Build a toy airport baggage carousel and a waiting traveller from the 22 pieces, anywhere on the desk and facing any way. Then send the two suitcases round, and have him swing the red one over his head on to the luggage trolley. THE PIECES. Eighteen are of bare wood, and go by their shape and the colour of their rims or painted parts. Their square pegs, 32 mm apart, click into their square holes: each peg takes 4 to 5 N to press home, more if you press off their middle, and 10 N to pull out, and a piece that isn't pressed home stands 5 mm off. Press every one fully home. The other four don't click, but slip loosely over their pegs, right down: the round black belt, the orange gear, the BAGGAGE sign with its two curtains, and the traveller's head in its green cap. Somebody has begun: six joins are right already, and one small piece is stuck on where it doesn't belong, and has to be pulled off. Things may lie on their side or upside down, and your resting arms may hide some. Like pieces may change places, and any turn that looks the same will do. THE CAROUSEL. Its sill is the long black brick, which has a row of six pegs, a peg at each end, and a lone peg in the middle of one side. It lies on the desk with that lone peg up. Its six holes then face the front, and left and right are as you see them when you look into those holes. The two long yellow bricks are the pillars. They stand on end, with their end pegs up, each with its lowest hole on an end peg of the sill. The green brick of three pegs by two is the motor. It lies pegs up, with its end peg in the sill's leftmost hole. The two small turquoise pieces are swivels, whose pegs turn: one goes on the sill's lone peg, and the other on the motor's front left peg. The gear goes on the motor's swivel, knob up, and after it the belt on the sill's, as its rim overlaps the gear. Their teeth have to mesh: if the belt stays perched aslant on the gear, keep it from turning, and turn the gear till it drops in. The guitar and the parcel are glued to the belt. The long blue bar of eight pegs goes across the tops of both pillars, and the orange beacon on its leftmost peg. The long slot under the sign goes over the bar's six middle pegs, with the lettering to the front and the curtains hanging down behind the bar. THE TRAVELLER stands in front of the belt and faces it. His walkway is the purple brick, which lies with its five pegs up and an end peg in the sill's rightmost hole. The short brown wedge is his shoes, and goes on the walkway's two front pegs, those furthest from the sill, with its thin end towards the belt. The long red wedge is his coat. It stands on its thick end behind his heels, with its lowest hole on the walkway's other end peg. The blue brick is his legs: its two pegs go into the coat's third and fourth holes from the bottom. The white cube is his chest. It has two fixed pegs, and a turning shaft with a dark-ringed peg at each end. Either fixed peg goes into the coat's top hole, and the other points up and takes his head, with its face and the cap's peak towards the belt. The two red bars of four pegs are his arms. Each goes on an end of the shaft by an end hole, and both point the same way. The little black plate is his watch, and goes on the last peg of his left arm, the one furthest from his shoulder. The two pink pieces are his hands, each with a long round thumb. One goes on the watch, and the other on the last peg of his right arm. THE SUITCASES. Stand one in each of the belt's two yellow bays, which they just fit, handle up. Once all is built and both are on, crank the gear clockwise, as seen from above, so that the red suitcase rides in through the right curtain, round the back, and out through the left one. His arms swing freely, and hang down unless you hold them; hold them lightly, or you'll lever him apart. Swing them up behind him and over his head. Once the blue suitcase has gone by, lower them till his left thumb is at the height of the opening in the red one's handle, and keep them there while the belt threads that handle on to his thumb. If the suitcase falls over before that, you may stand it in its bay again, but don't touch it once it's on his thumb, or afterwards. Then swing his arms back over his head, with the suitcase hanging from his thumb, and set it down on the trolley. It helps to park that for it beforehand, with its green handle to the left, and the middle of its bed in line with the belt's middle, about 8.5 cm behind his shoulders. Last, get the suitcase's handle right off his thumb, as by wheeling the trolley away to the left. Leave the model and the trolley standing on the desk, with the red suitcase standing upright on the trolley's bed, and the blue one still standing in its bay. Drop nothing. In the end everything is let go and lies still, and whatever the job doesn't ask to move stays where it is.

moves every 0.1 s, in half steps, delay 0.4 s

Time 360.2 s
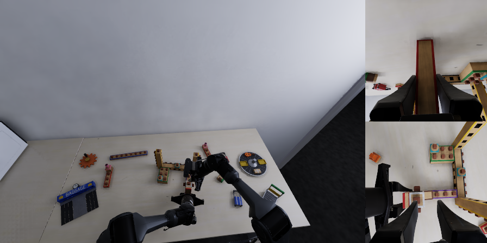C546 R516690336460591511514494599038 L512723324507581559401502510031

R537530539499546520500 L511474514506502495490
R541530541499546520500 L510476513506502495490
R545532542499548520500 L510476513506502495490
R550536547500548517500 L510474513506502495490
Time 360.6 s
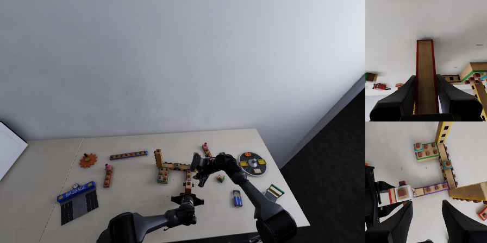C546 R523693342455587522537496593045 L512723324507581559401502510031

R552540550500548514500 L511474514506502495490
R533530532498534510500 L511476514506502495490
R534536534495532510500 L510476513506502495490
R537546539495534510500 L510474513506502495490
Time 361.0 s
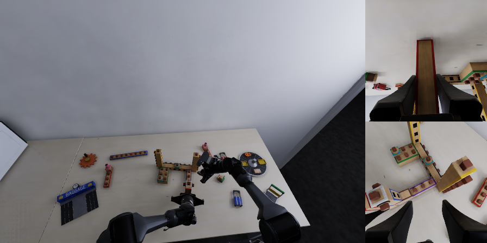C546 R531697350455582535559498580045 L512723324507581559401502510031

R537548536494530508500 L511474514506502495490
R537552542494530508500 L511476514506502495490
R538554546494530505500 L511474514506502495490
R541560552494532505500 L511474514506502495490
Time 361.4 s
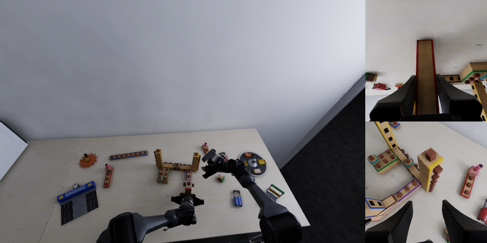C546 R538700357459579546574498568045 L512723324507581559401502510031

R539564556494530505500 L511476514506502495490
R536564562496528504500 L511474514506502495490
R535562563496526504500 L510474513506502495490
R521546543496518504500 L511474514506502495490
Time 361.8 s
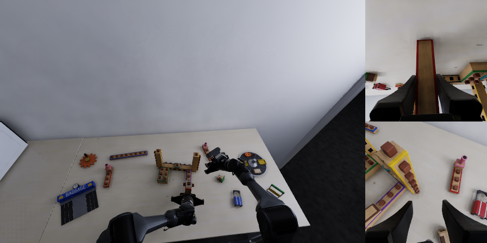C546 R545707365466578552583499555045 L512723324507581559401502510031

R523550539496518504500 L511476514506502495490
R522552537497518503500 L511474514506502495490
R523556539496518501500 L511474514506502495490
R518544527496514501500 L510476513506502495490
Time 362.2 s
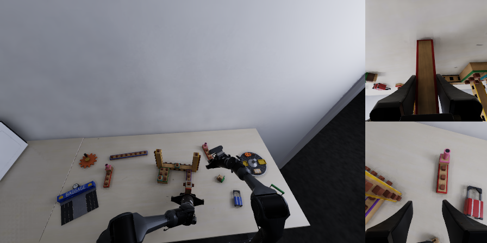C546 R552715375473578556590500544045 L512723324507581559401502510031

R512540522494510503500 L510476513506502495490
R508538517496508501500 L511474514504502496490
R505540517496506501500 L511474514504502496490
R504538513496506501500 L511474514506502495490
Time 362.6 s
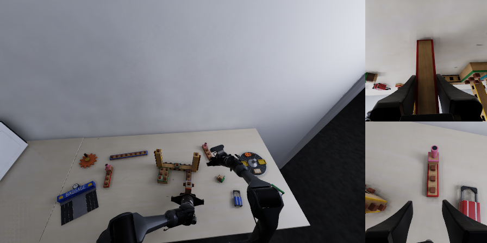C546 R555721381477578558593500536045 L512723324507581559401502510031

R502532511497506503500 L511474514506502495490
R498530510 L511474514506500495490
R494528508 L511474514506500495490
R490528507 L511474514506502495490
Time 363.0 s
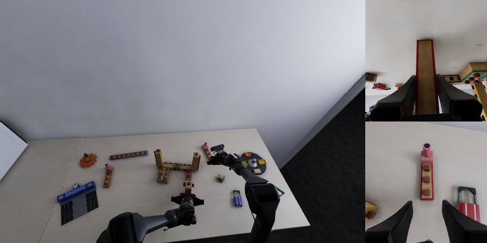C546 R557725384479579558594500533045 L512723324507580559401502510031

R489528505 L511476514504502496490
R489524502 L511474514504502496490
R489520500 L511474514506502495490
R489516497 L511474514506502495490
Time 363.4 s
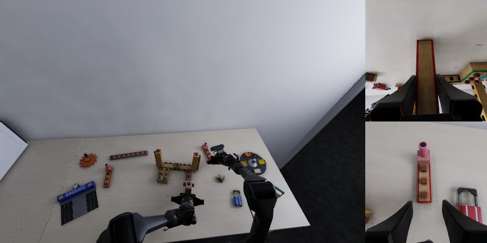C546 R558727386480578559595500532045 L512723324507581559401502510031

R487516495 L511476514506500495490
R487516495 L511476514506500495490
R487516495 L511474514506502495490
R487516495 L511474514506502495490
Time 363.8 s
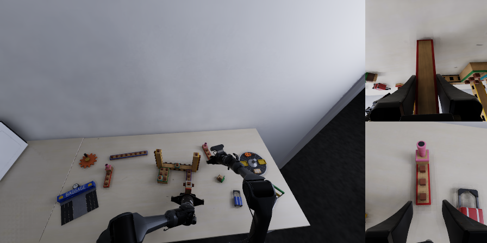C546 R558728387480578559595500531045 L512723324507580559401502510031

R489516494 L511474514506502495490
R489516494 L511474514506502495490
R489516494 L511476514504502496490
R489516494 L511474514504502496490
R489516494 L510476513504502496490
R487516495 L510476513506500495490
R487516495 L510476513506500495490
R490514495 L510476513503500494490
R492512497 L510476513504502496490
R492512497 L510476513504502496490
R492512497 L510476513506500495490
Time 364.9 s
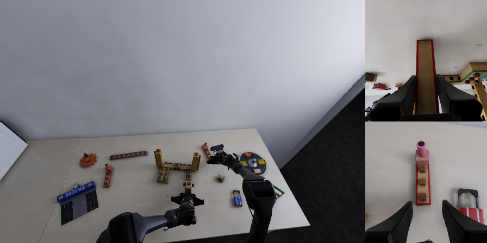C546 R558729387480578559595500531045 L512723324507580559401502510031

R492510497 L510476513506500495490
R492510497 L510476513503500494490
R492510497 L510476513504502496490
R492510497 L510476513504502496490
R492510497 L510476513504500496490
R492510497 L510476513504500496490
R492510497 L510476513506502495490
R486528508496498501500 L510476513506502495490
R480548519 L510476513503500494490
R475556523 L510476513504500496490
R475556520 L510476513504502496490
R478542515 L510476513504502496490
R483530511 L510476513504500496490
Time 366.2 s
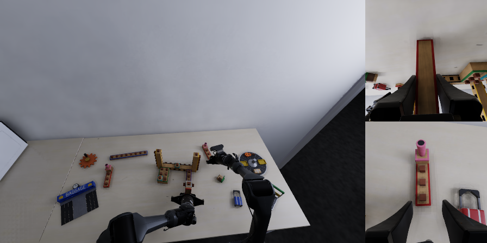C546 R557731389480579559595500531045 L512723324507580559401502510031

R487520504 L510476513504500496490
R490514501 L510476513506500495490
R490510498 L510476513506500495490
R492510497 L510476513503500494490
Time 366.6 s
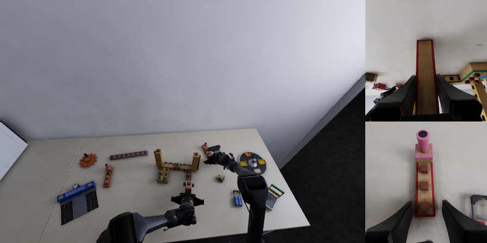C546 R555738392480579558595501532045 L512723324507580559401502510031

R492510497 L510476513504502496490
R492510497 L510476513504502496490
R492510497496498501472 L510476513506500495490
R492510497496498501472 L510476513506500495490
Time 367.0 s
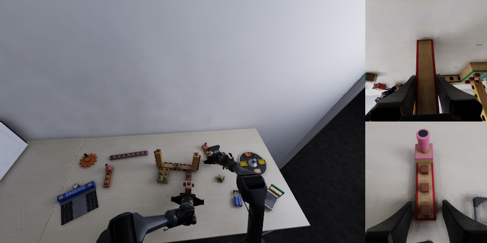C546 R555738392480579558595501532045 L512723324507580559401502510031

R490510495496498501485 L510476513503500494490
R489512491496498501488 L510476513504502496490
R487512493496498501488 L510476513504502496490
R489512491496498501488 L510476513506500495490
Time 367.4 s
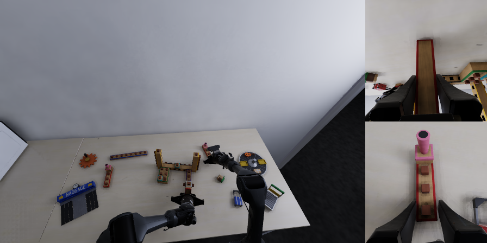C546 R555738393480579558595500532031 L512723324507580559401502510031

R490504493 L510476513506500495490
R489496491 L510476513503500494490
R489476488494498503490 L510476513504502496490
R488458487496498504490 L510476513504502496490
R484438460490506515490 L510476513506500495490
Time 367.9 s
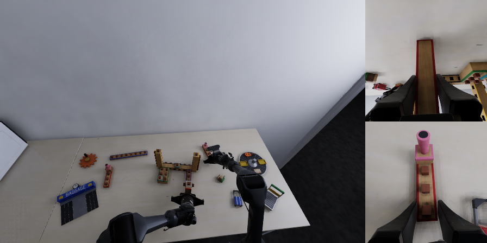C546 R555738393480579558595500531031 L512723324507580559401502510031

R483424436485516525490 L510476513506500495490
R481430410479522533490 L510476513503500494490
R480442398476524536490 L510476513504502496490
R480456398475524535490 L510476513506502495490
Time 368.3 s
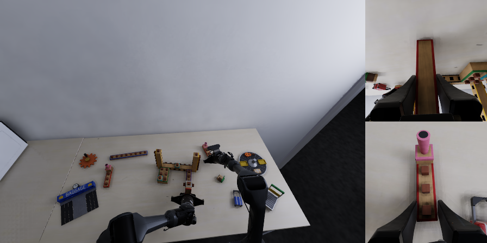C546 R554733391479580557595503531031 L512723324507580559401502510031

R482464402475526535490 L510476513506500495490
R485478429481520526490 L510476513503500494490
R486484436479520528490 L510476513504502496490
R485488434477522528490 L510476513504502496490
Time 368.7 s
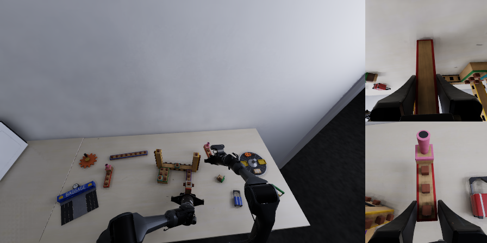C546 R552721377473581553596521518031 L512723324507580559401502510031

R481488430472526532490 L510476513506500495490
R481492430469528532490 L510476513506500495490
R478494436468528533490 L510476513503500494490
R478494439468528533490 L510476513504502496490
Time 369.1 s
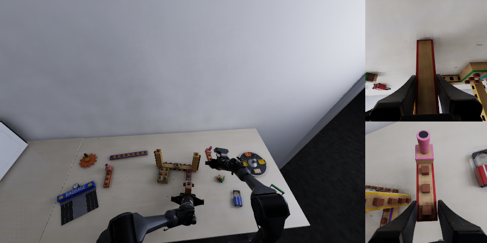C546 R550716367468581549594535503031 L512723324507580559401502510031

R478494444468528533490 L510476513504502496490
R475494447468528533490 L510476513506500495490
R475496450468528533490 L510476513506500495490
R473496451468528533490 L510476513503500494490
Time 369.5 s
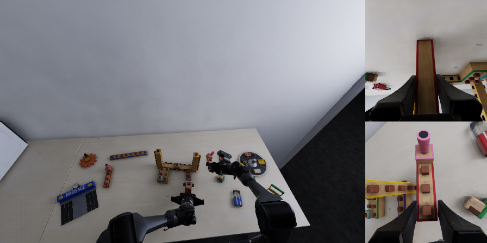C546 R547714358462582543586549483031 L512723324507580559401502510031

R475494453467528532490 L510476513504502496490
R474494455467526532490 L510476513506502495490
R473492457465526530490 L510476513504500493490
R473492457464526531490 L510476513503500494490
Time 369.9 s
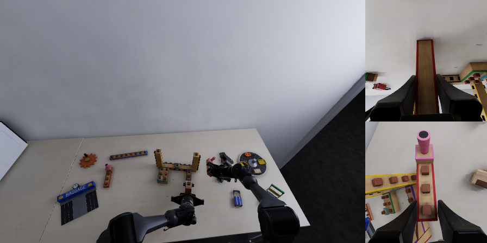C546 R544713351455581537573557462031 L512723324507580559401502510031

R473492460462526530490 L510476513504502496490
R471492461462524530490 L510476513506500495490
R471492461462524530490 L510476513506500495490
R471490461462524530490 L510476513503500494490
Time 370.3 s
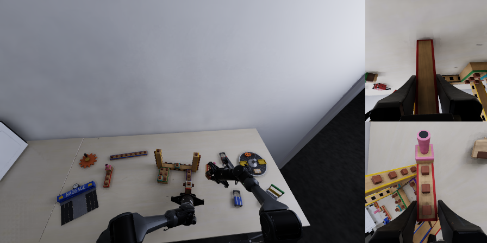C546 R541711347449580533556560443031 L512723324507580559401502510031

R471488461461524529490 L510476513504500496490
R471486461461524529490 L510476513506502495490
R473486462461524529490 L510476513504500493490
R473486462458524528490 L510476513503500494490
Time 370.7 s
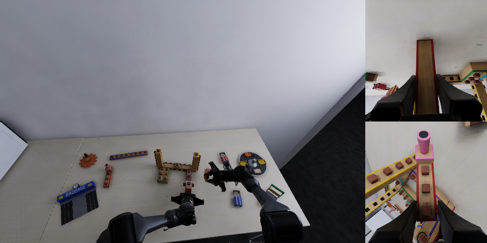C546 R538710342442577527538555426031 L512723324507580559401502510031

R471484464458522528490 L510476513504502496490
R471482461458522528490 L510476513506500495490
R471482461458520528490 L510476513506500495490
R471480461457520527490 L510476513503500494490
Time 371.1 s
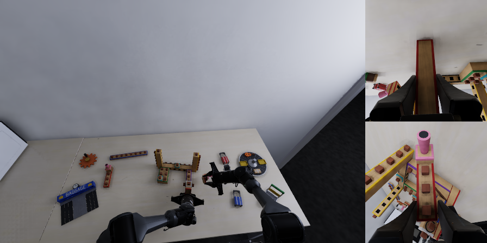C546 R534707339436573522520544412031 L512723324507580559401502510031

R471482464458518526490 L510476513504500496490
R471482464458518526490 L510476513506502495490
R471492469465514522490 L510476513506500495490
R472500474473510518490 L510476513503500494490
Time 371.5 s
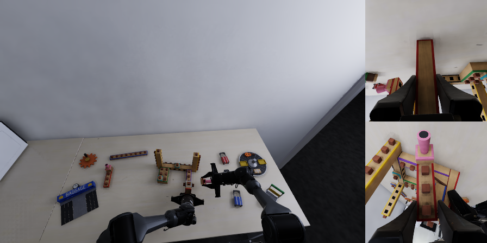C546 R531705335429569517504527404031 L512723324507580559401502510031

R475504477480504514490 L510476513504502496490
R478510480484500509490 L510476513506502495490
R479516481487498507490 L510476513506500495490
R481522482489498505490 L510476513503500494490
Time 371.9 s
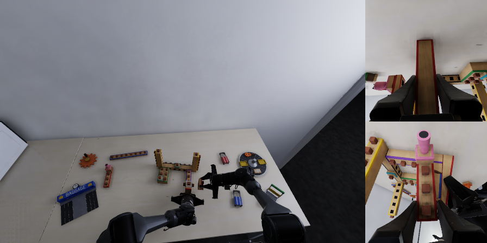C546 R528703333425564514491512401031 L512723324507580559401502510031

R483524485491498505490 L510476513504502496490
R486518488493498504490 L510476513504502496490
R490512490494498503490 L510476513506500495490
R490508490494498503490 L510476513506500495490
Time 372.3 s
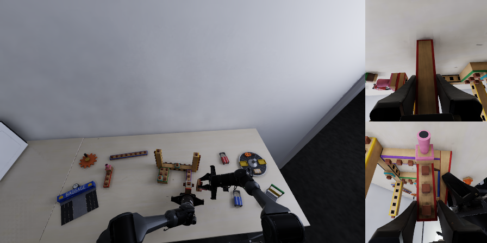C546 R526704332423563513490508401031 L512723324507580559401502510031

R492508488493498504490 L510476513503500494490
R492508488493498504490 L510476513504500496490
R492508488493498504490 L510476513506502495490
R490508487493498504490 L510476513506500495490
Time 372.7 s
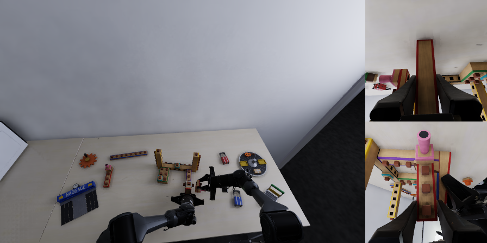C546 R526705332423562513490508401031 L512723324507580559401502510031

R490508487493498504490 L510476513503500494490
R490508487493498504490 L510476513504502496490
R490508487491498503490 L510476513506502495490
R490508487491498503490 L510476513504500493490
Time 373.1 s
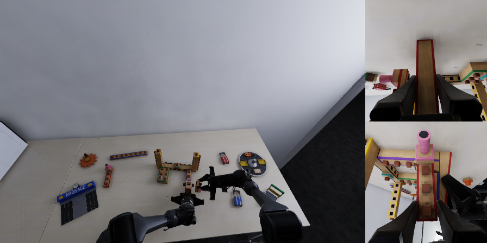C546 R525705332423562513491509401031 L512723324507580559401502510031

R492508488491500503490 L510476513503500494490
R492508488491500503490 L510476513504502496490
R492508488491498503490 L510476513506500495490
R492508488493498504490 L510476513506500495490
R492508488493498504490 L510476513503500494490
R492506488491498503490 L510476513504500496490
R490506487491498503490 L510476513506502495490
R490506487491498503490 L510476513504500493490
R493506487493498504490 L510476513503500494490
R493506487493498504490 L510476513504502496490
R493506487493498504490 L510476513506500495490
R490506487491498503490 L510476513504500493490
R490506487491498503490 L510476513503500494490
R490506487491498503490 L510476513504502496490
R491508484490498504490 L510476513506500495490
R488508481489498505490 L510476513506500495490
R488508478489498505490 L510476513504500493490
R488508478489500505490 L510476513504500496490
R488506481489500505490 L510476513504502496490
R491504484490498504490 L510476513504502496490
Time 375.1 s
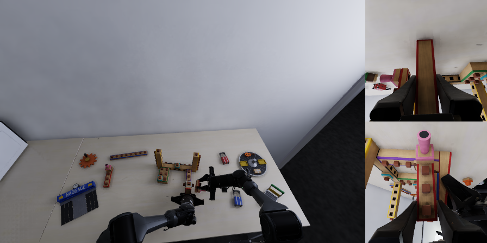C546 R525706331423562512491508401031 L512723324507580559401502510031

R492502488493498504490 L510476513506500495490
R492502488493498504490 L510476513504500493490
R492502488493498504490 L510476513503500494490
R492502488493498504490 L510476513504502496490
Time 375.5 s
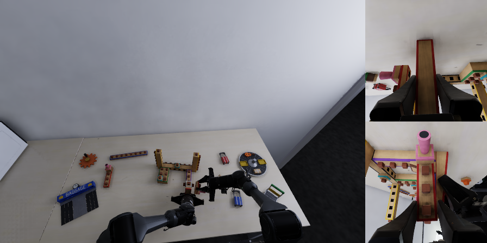C546 R524707330422562511490506401031 L512723324507580559401502510031

R492502488493498504490 L510476513506500495490
R492502488493498504490 L510476513506500495490
R492502488493498504490 L510476513504500493490
R493502490494498503490 L510476513504500496490
R495500491 L510476513504500496490
R497500494 L510476513506500495490
R499500496 L510476513504500493490
R499500496 L510476513503500494490
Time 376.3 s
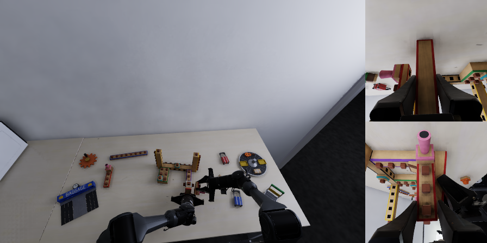C546 R524707329422562510490504401031 L512723324507580559401502510031

L510476513504502496490
L510476513506500495490
L510476513506500495490
L510476513504500493490
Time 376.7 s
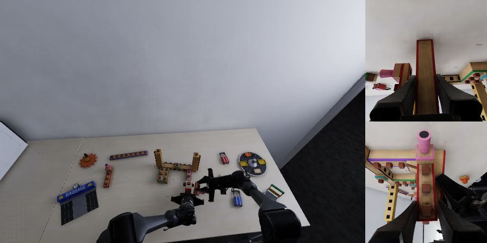C546 R523707329422561509491502400031 L512723324507580559401502510031

L510476513503500494490
L510476513504502496490
R500498506503500500490 L510476513506502495490
R498496510504502499490 L510476513504500493490
R500498508 L510476513504500493490
R501498510 L510476513504502496490
R502498511 L510476513504500496490
R502498511 L510476513506500495490
R502498511 L510476513504500493490
R502498511 L510476513503500494490
R501498510 L510476513504500496490
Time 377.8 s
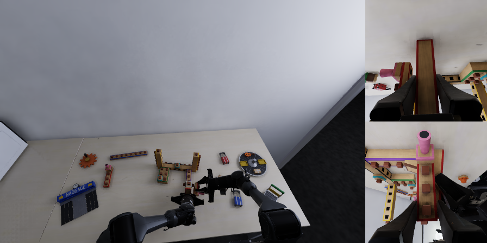C546 R523707329422561509491502400031 L512723324507580559401502510031

R503498509 L510476513506500495490
R503498506 L510476513504500493490
R501498504 L510476513504500493490
R500498503 L510476513504502496490
R500498503 L510476513504502496490
R501498504 L510476513506500495490
R501498504 L510476513504500493490
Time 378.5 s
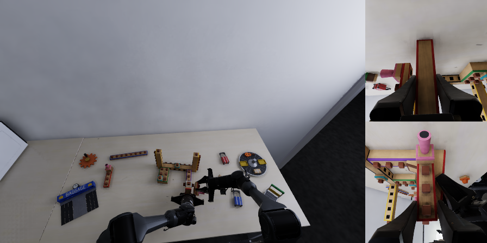C546 R523707330422562510490503401031 L512723324507580559401502510031

R501498504 L510476513504500493490
R500498503 L510476513504500496490
R500498503 L510476513504500496490
L510476513506502495490
L510476513504500493490
L510476513504500493490
L510476513504500496490
L510476513504500496490
L510476513506502495490
L510476513504500493490
R497496503 L510476513504500493490
R494496503 L510476513504502496490
R496496501 L510476513504500496490
L510476513506500495490
R496500498 L510476513504500493490
R493500498 L510476513503500494490
R492500500 L510476513504502496490
R490500501 L510476513506500495490
